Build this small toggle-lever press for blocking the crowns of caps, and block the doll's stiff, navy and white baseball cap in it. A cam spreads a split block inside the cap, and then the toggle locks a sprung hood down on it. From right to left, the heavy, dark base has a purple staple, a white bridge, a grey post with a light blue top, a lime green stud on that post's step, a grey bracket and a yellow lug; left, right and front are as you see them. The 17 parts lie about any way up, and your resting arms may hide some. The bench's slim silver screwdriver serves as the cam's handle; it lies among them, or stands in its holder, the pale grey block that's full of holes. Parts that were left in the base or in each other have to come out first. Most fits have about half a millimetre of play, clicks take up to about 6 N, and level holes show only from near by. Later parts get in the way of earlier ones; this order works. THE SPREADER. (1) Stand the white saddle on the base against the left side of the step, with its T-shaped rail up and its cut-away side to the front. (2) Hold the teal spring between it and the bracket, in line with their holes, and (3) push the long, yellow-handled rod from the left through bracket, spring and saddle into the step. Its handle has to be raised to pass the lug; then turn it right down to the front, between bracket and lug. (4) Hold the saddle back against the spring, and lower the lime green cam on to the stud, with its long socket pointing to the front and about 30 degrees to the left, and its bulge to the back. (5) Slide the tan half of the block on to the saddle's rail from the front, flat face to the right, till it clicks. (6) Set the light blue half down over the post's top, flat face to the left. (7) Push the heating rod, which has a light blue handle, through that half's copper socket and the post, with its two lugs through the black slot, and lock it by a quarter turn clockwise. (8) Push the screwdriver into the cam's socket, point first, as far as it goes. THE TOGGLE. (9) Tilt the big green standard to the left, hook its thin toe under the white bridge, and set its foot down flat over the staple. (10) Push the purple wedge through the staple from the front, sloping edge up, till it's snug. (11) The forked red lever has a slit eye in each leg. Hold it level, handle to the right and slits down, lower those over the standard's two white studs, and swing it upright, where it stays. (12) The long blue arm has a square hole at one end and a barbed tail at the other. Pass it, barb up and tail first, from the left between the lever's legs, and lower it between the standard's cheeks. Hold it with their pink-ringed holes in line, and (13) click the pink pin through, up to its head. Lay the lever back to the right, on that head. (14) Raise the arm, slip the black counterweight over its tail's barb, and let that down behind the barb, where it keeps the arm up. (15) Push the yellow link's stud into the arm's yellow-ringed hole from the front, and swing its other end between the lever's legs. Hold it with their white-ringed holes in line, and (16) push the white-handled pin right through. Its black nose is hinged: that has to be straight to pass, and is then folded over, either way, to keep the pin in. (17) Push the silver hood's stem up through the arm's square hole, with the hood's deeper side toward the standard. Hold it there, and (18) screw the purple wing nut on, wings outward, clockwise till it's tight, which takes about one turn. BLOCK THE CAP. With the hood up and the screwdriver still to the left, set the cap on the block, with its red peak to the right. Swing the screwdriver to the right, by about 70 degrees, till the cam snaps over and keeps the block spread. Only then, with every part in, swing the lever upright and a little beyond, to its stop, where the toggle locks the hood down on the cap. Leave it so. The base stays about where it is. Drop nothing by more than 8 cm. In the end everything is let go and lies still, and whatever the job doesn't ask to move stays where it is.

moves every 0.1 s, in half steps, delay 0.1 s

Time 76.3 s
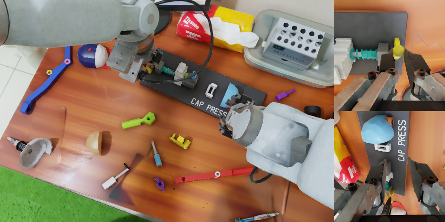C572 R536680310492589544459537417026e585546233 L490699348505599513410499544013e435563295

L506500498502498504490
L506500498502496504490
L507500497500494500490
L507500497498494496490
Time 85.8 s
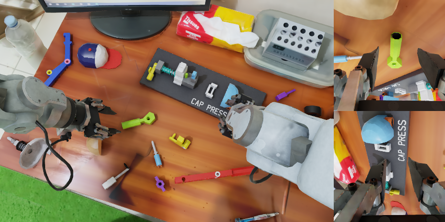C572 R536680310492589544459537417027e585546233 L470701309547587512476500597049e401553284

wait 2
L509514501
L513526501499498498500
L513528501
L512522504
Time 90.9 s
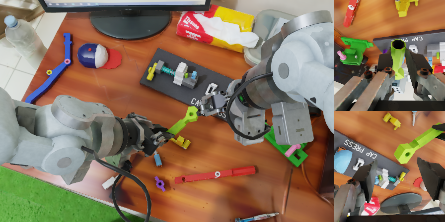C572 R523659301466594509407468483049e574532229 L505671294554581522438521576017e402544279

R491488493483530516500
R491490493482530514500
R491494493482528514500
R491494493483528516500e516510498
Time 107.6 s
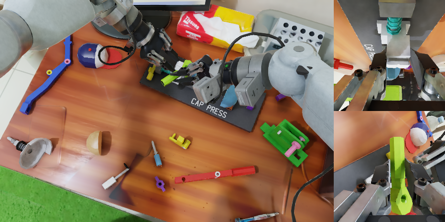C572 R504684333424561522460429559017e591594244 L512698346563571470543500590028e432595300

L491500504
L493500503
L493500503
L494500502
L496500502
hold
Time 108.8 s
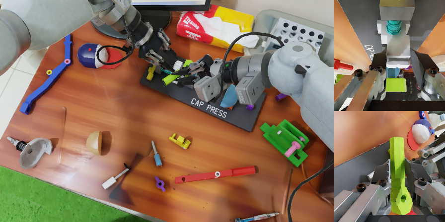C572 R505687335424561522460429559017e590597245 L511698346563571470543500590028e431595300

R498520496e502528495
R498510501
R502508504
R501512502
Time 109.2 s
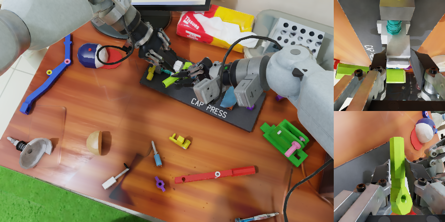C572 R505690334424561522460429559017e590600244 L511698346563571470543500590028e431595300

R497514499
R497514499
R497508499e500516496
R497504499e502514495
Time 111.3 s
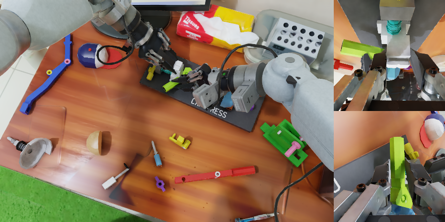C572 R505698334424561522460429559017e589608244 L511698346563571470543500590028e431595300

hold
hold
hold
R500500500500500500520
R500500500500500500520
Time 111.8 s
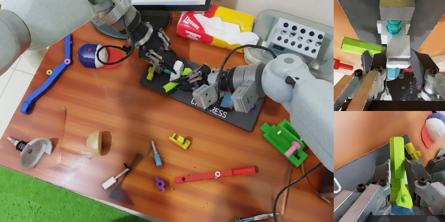C572 R505699334424561522460429559018e588609244 L511698346563571470543500590028e431595300

R500500500500500500518
R499500498500500500507
R509492496
R519482492
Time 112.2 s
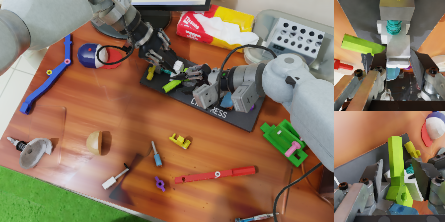C572 R506699334424561522460429559036e589608243 L511698346563571470543500590028e431595300

R539464489
R550450484
R533464491
R509486496e511504489
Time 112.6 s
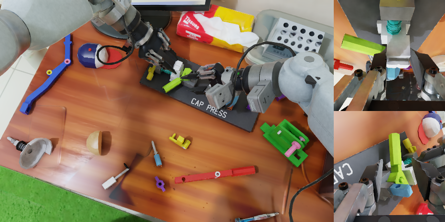C572 R513692333424561523460429559036e594605240 L511698346563571470543500590028e431595300

R493498494e502512495
hold
hold
hold
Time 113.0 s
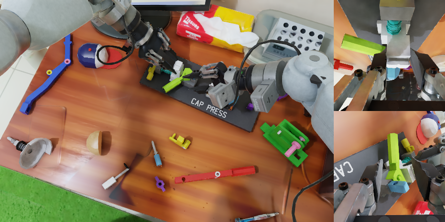C572 R514691332424561522460429559036e595605239 L511698346563571470543500590028e431595300

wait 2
L504500498
L507500497
L511500495
L513502495
L511502495
L507500497
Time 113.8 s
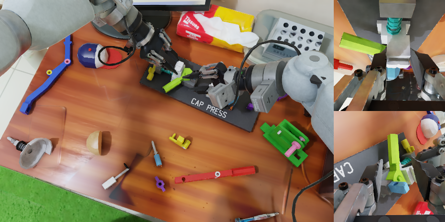C572 R514691332424561522460429559036e595605239 L512698346563571470543500590028e432595300

L506500498
L506500498
L504500498
L504502498
L504500498
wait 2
L500500500500500500514
L500500500500500500508
L500500500500500500507
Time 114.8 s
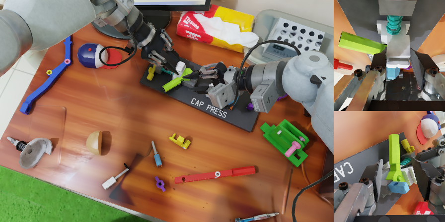C572 R513691332424561522460429559036e595605239 L512698346563572470542500591034e432595300

hold
L493492503
L485484506
L467468516
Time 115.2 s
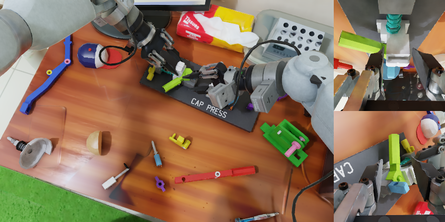C572 R513691332424561522460429559036e595605239 L512697346563572470543500590035e431593300

L456456518
L469470515
L489490505
L498502496
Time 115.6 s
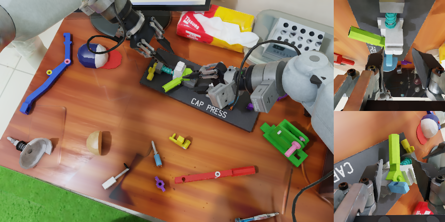C572 R513691332424561522460429559036e595605239 L506691349563572471542500591035e428591300

L498502496
L498502496
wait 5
R520486485497504497500 L490494491499490503531
R541470468494510496500 L482488483496480506531
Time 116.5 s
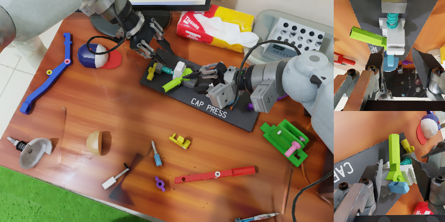C572 R514691331424562522460430559036e596604238 L506691349563572471541500591038e427590299

R551458460492512497500 L479482474496478506524
R526472470495506498500 L490490476497488503508
R523474471497506497500e530490462 L490496476495488504500
R535468464494508496500e537488448 L488496481496480506500
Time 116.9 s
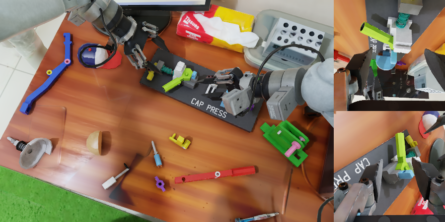C572 R522685324428565524462434565036e604598228 L502689345564574478528504596066e417580297

R549456461493510499500 L483492481496476506500
R524470475497506499500 L492494481497486503500
R525470477497506499500 L492496480497488503500
R535466464495506498500 L486496482496480506500
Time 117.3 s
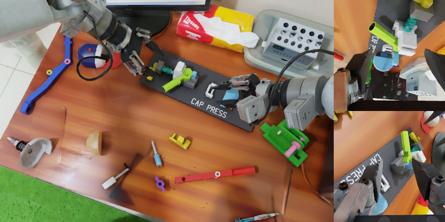C572 R530680318431567526466438570036e611595219 L500688342564575485515507599066e411574295

R551458462494510496500 L480494478496476506500
R529474475497506497500e520496459 L490496480497488503500
R526474474497504499500e517500458 L489496479497488503500
R535468464495506498500 L483496481496480506500
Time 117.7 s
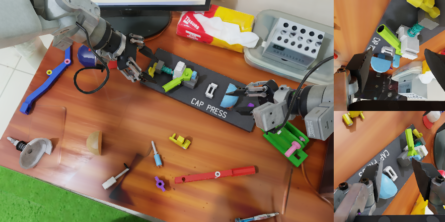C572 R538674312433570527468441574036e615592210 L496688339563577492501509600066e405569292

R549460461494510496500 L479496474497476508500
R526470479499506498500 L489498479498486505500
R527472476497506499500 L490498476497488503500
R538468465495508498500 L481498480498480505500
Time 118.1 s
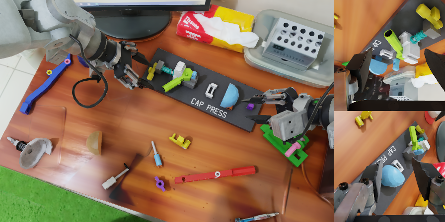C572 R545668305436572528471444578036e618589201 L493688335561580498488511599066e400566289

R551458462494510496500 L476498473496476506500
R527474476 L489498479497488503500
R528472478497506499500e506504463 L489498479497488503500e488484487
R538468467495508498500e507504449 L479498480496480506500
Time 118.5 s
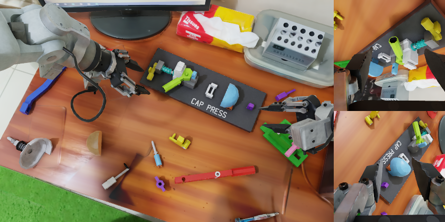C572 R553662299440575528474448581036e620587192 L489688332558581505474513596066e395563286

R549458462494512496500 L474498469495478509500
R527472476497506497500 L485498478498486505500
R526470479497506499500 L488498477499486503500
R538468467495510498500 L478500479498480505500
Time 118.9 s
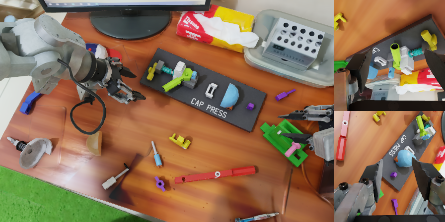C572 R560657293443577528478452585036e621587183 L485687328554584511461514591066e391561282

R552458464494514496500 L476502467494478507500
R528470478497508497500 L487498479497488503500
R507486495 L480500473498482505500
R497498499 L466500469497470508500
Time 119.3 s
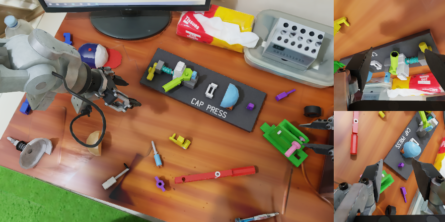C572 R567652288446579530482455588036e621586177 L481688324550585515450514585066e387561279

L464502448493466509500
L464502450493466509500
L466502449493466509500
L466502454493466509500
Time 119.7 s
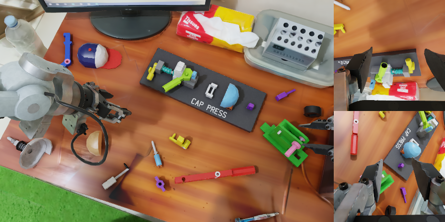C572 R567652288446579530482455588036e621586177 L472689315537590523426513566066e381561275

L468502455493468509500
L467502457495466509500
L467502457495466509500
L469504456493466509500
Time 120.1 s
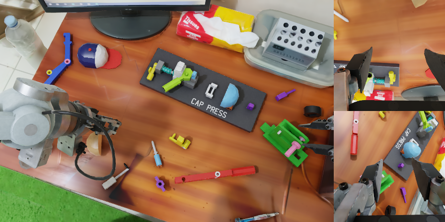C572 R567652288446579530482455588036e621586177 L466689307526593527413511548066e379561273

L472504464494466511500
L475508465494468511500
L477508466495468509500
L480508472495470509500
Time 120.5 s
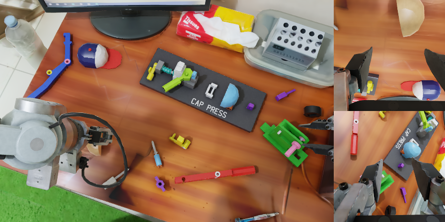C572 R567652288446579530482455588036e621586177 L459691299511595528402506519066e381561276

L487506479496482506500
L490506487498488505500
L488506487500488504500
L491506489499490503500
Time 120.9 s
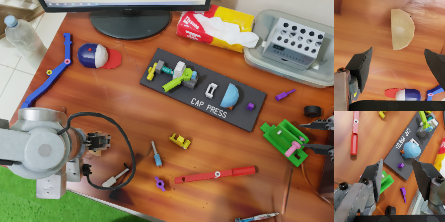C572 R567652288446579530482455588036e621586177 L456692296505596526400503508066e384562278

L493506488497492503500
L493504492499492503500
L493504492499492503500
L492506490499492503500
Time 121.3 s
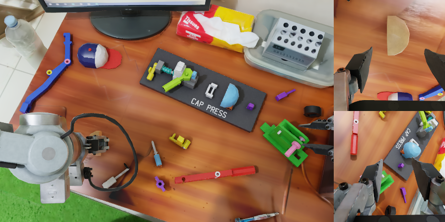C572 R567652288446579530482455588036e621586177 L454694293501597525400501500066e385563279

L496502495
hold
hold
hold
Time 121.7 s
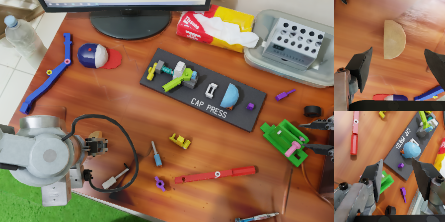C572 R567652288446579530482455588036e621586177 L453694292500597525400500498066e386564280

hold
L500518506
L502532510501500502500
L500534511
L500526511
L500522511
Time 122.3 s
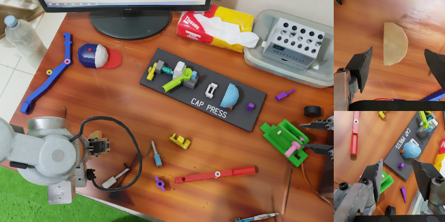C572 R567652288446579530482455588036e621586177 L454699293499597525400499498066e388565283

L499520509
L499518509
L500512506
L500510506
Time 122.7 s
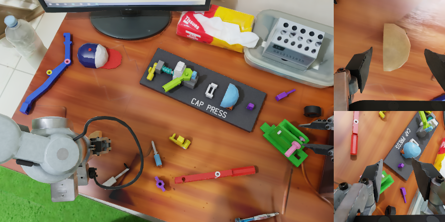C572 R567652288446579530482455588036e621586177 L454703295499597525400499498066e390567284

L500512506
L500516506
L500512506
L500504504
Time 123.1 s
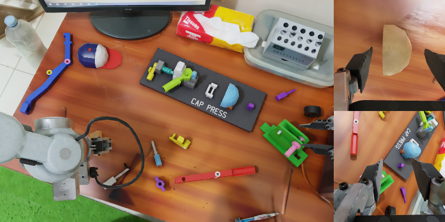C572 R567652288446579530482455588036e621586177 L454705295499597525400499498066e391569285

hold
hold
hold
L501500502502500499460
L501500502502500499460
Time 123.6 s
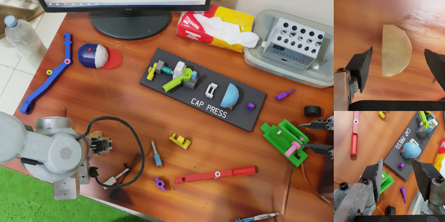C572 R567652288446579530482455588036e621586177 L454705296499597526400499498058e391569285

L499502498500500500460
L499502498500500500461
L499502498500500500465
L499502498500500500465
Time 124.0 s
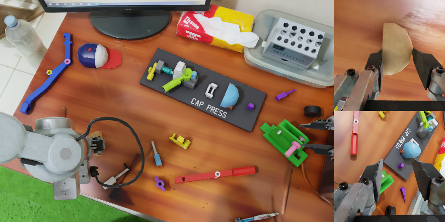C572 R567652288446579530482455588036e621586177 L454705296499597526400500498036e391568285

L499500498500500500465
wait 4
L500470500
L501438502
L536426531502508499490
L566432551502518499490
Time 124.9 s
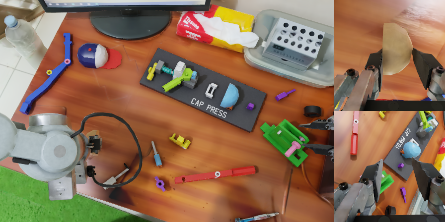C572 R567652288446579530482455588036e621586177 L455697296499597524400499500036e390564283

L571450564504518498490
L562468561504514498490
L560478556502514499490
L541486537502508499490
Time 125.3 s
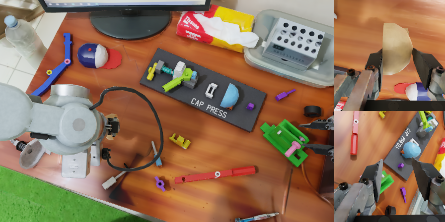C572 R567652288446579530482455588036e621586177 L468690306503597524401499513036e397560285

L542488539504506498490
L552488542502510499490
L563482554502512499490
L540486540502508499490
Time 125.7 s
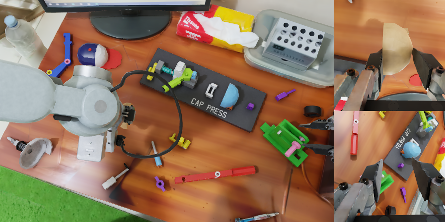C572 R567652288446579530482455588036e621586177 L476689311504597525402499518036e403559287

L542488539502508499490
L552490543500510500490
L565486553501512497490
L540488540501506497490
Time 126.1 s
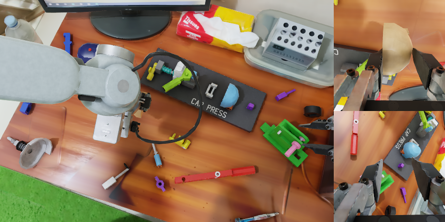C572 R567652288446579530482455588036e621586177 L487687320506597523404500527036e411558290

L540490540502506499490
L554492543502512499490
L564490550502514499490
L540492540502508499490
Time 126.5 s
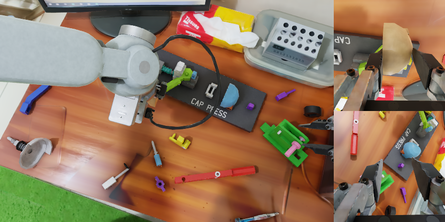C572 R567652288446579530482455588036e621586177 L495686326508597523406500534036e418559292

L533498534503506497490
L531502528502506499490
L532502526500506500490
L530498525502506499490
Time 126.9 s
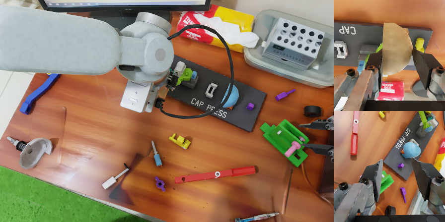C572 R567652288446579530482455588036e621586177 L500687331509597523407500538036e423561294

L522498521
L519498514502504499490
L518498512
L517498515499504498490
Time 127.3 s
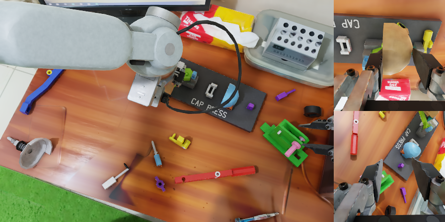C572 R567652288446579530482455588036e621586177 L504688334510597523409500541036e427562295

L519498514
L516498517502504499490
L513496510
L507496506
